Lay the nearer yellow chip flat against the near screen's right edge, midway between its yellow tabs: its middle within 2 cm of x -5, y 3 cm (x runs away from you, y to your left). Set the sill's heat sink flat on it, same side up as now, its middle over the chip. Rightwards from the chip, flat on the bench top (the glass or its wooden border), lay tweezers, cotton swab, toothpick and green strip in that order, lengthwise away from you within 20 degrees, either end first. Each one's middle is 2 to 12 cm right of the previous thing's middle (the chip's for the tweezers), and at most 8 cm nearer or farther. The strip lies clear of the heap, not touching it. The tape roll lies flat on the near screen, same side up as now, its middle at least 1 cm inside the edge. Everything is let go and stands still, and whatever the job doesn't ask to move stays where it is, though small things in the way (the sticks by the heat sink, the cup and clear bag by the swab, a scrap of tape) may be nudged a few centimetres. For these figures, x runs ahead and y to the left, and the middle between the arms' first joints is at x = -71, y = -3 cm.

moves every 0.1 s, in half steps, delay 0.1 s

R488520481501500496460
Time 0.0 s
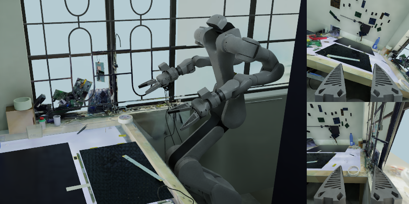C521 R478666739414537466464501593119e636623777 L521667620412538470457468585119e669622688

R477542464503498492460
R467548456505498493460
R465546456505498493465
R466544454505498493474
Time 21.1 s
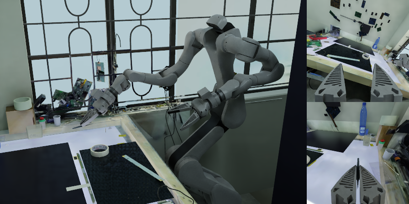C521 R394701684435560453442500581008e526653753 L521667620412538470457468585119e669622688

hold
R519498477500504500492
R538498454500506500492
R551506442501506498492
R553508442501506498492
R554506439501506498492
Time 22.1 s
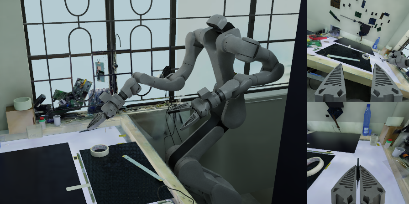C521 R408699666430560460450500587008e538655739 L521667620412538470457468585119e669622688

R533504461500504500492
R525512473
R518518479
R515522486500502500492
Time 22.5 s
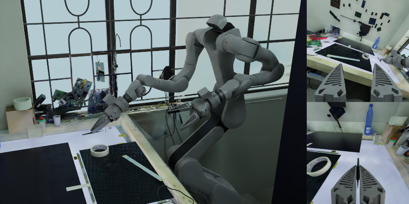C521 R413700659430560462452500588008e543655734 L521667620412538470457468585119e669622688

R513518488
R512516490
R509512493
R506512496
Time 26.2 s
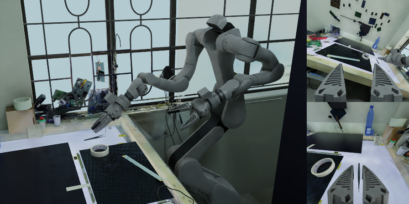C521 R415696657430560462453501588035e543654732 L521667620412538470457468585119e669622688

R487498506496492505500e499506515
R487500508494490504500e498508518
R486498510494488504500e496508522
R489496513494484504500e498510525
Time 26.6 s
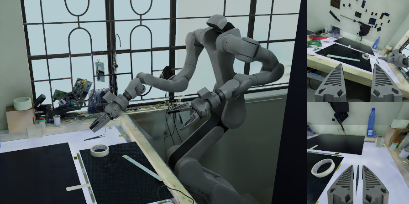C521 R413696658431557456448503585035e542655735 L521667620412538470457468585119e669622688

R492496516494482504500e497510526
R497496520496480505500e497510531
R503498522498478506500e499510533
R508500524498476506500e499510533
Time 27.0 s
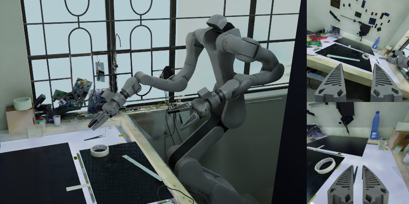C521 R411694661436554445437504577035e541657740 L521667620412538470457468585119e669622688

R516504527501476504500e499510533
R525506532503474503500e499508533
R530508536506474502500e499508533
R535512538506474500500e499508533
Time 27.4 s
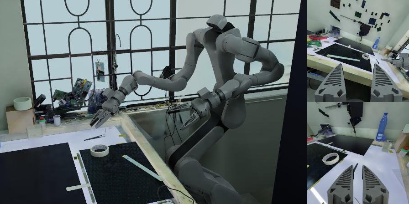C521 R415694666446553434424502565035e540658747 L521667620412538470457468585119e669622688

R539516539506476500500e499506532
R541518540507478498500e502506530
R543518539510478497500e501504526
R538516537509482499500e500504523
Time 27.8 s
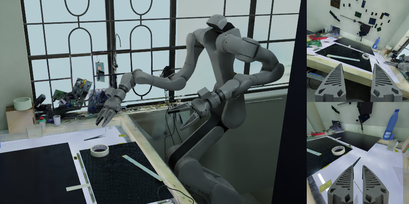C521 R422697674458556429414501551035e539659752 L521667620412538470457468585119e669622688

R532514530507486498500e501504520
R527514525505488498500e502502513
R518510515503492499500e501502509
R511508506e502502505
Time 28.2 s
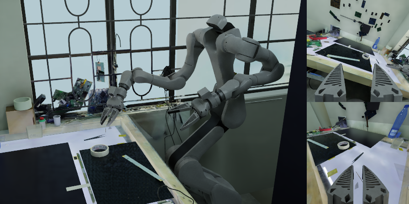C521 R427698679465559428410500544035e539660755 L521667620412538470457468585119e669622688

R508508503
R506506502
R506506502
R506506502
R504504501
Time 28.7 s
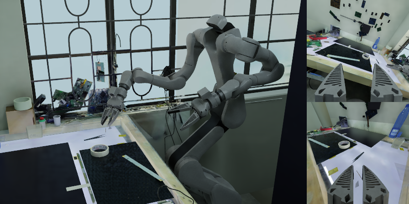C521 R428699680466559427410500543035e539660756 L521667620412538470457468585119e669622688

hold
hold
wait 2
R497514497503498499482
R496524494504498499482
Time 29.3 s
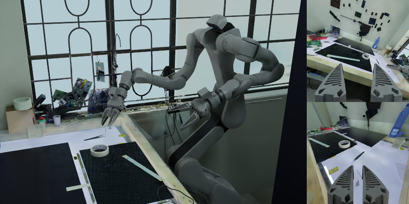C521 R428700680466560427409501542030e539660756 L521667620412538470457468585119e669622688

R495520490503496499493
R493514491
R494510492e494498511
R495506490e496500511
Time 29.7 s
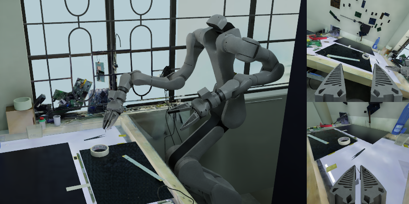C521 R428705679469562428409501541016e538659756 L521667620412538470457468585119e669622688

R492504497
R497500497
R499500496
R501504498
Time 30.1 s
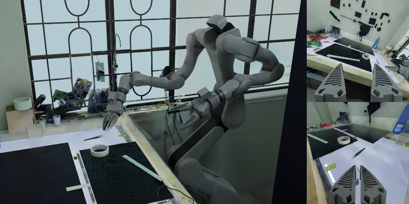C521 R428706679468562428409501541016e537659757 L521667620412538470457468585119e669622688

R502508501
R502506501
R500506500
R500504500
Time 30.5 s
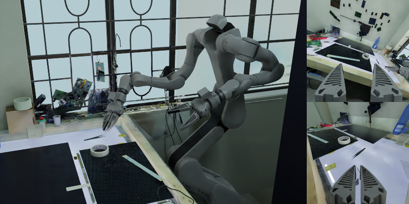C521 R428707679468561428408500540017e538659757 L521667620412538470457468585119e669622688

R500504500
R502504501
R502504501
R500506500
R500506500
R500504500500502500483
R500504500500502500483
R502504501
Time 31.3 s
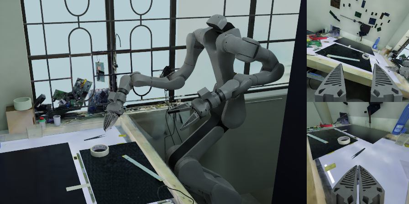C521 R428707679468561428409500541001e538659758 L521667620412538470457468585119e669622688

hold
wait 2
R500494500
R500484500
R492474506500508500500
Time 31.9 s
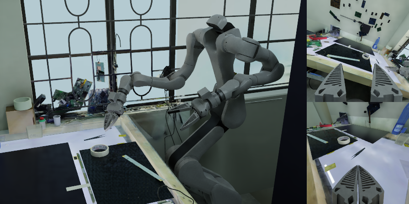C521 R428707680468561428409500541000e538660757 L521667620412538470457468585119e669622688

R481470510500516500500
R481480512500526500500
R484492509500534500500
R489496507498536499500
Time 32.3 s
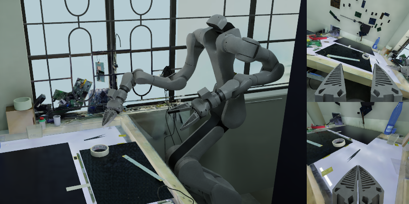C521 R424703682458562434415500553000e541660754 L521667620412538470457468585119e669622688

R489496507498536499500
R487496508498538499500
R487496506498538499500
R488498504498536499500
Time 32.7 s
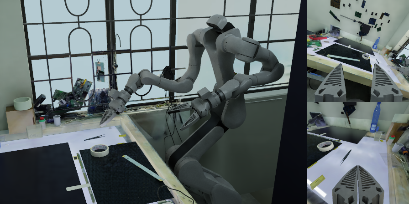C521 R420702685441562448433499574000e551660743 L521667620412538470457468585119e669622688

R487496506498536499500
R487496506496536499500
R488496504496536499500e521474446
R485498507498536499500e515474452
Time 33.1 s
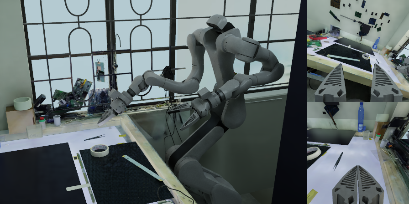C521 R417702688429561465455499589000e558656730 L521667620412538470457468585119e669622688

R487498506499534497500
R485492501498534499500
R478486501497536501500
R480488501497536503500
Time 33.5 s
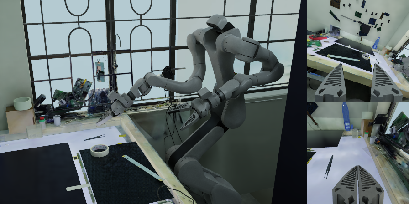C521 R414703692424563484479499598000e560650721 L521667620412538470457468585119e669622688

R480488503499536504500
R481494506499526502500
R479494505499516502500
R482496504497512501500
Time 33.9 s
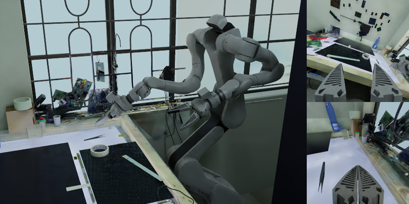C521 R412704693422562501501499600000e557648719 L521667620412538470457468585119e669622688

R485494501497508501500e481506510
R487496500e484514520
R489498502
R493500502
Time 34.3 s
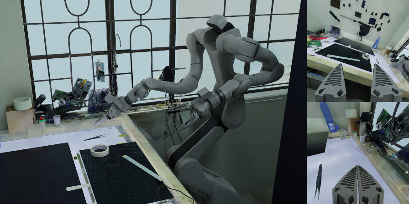C521 R410706694422563504505500600000e554649720 L521667620412538470457468585119e669622688

R495500496
R496500494e489516526
R498498495499500502518e489516526
R490492509501500503518
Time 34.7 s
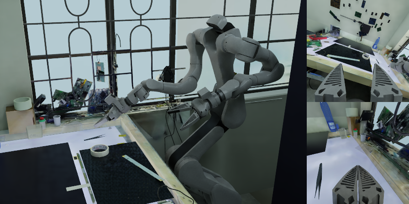C521 R410707693422562504505500600002e553651723 L521667620412538470457468585119e669622688

R493494502499500502514
R497494497
R498494495
R498494495
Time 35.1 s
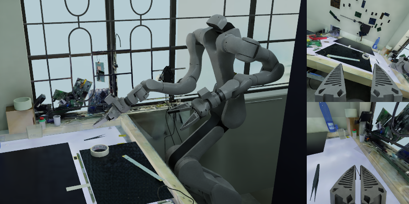C521 R410707694422562504505500600017e552652724 L521667620412538470457468585119e669622688

R498494495
R497494497
R497496497
hold
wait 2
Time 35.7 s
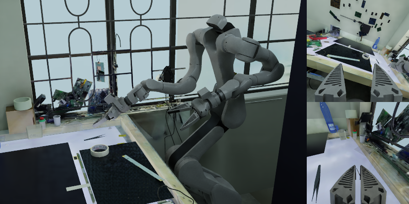C521 R409706694421561504505500600017e552652724 L521667620412538470457468585119e669622688

hold
R502480507
R502458511
R509468541502498501513
R512490566502496501513e511532553
R517508572503496499507e511534559
